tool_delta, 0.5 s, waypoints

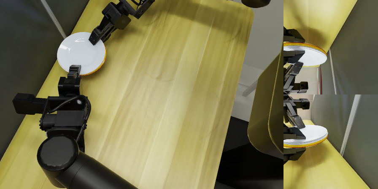R -144 627 427, -69 50 -52, 31 86 40, 20. L -196 628 313, -8 49 87, 8 -87 49, 20. Camera 691, 0 93 36, 100 0 0

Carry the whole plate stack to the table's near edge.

R447505478501494497480 L444492472500505498480
